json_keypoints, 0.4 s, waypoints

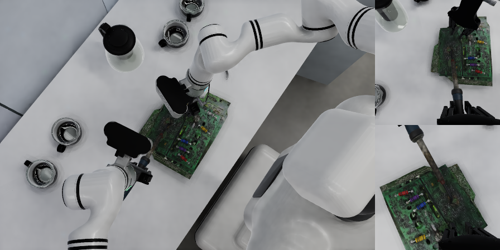R 345 -61 52, 9 22 -97, 93 -37 0, 22. L 334 147 129, 3 -22 -97, -99 -16 1, 19. Camera 187 144 1024, 12 -17 -98, -82 -57 0
{"right": {"points": [334.8, -86.9, 168.4, 325.6, -53.1, 51.7, 364.4, -68.7, 51.6]}, "left": {"points": [330.6, 173.4, 246.1, 314.6, 143.7, 129.3, 352.7, 149.8, 128.9]}}

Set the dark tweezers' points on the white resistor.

{"right": {"points": [346.0, -150.2, 191.2, 324.9, -125.1, 73.8, 368.6, -123.5, 74.4]}, "left": {"points": [332.9, 172.3, 300.3, 327.0, 143.3, 183.5, 346.8, 146.4, 183.5]}}
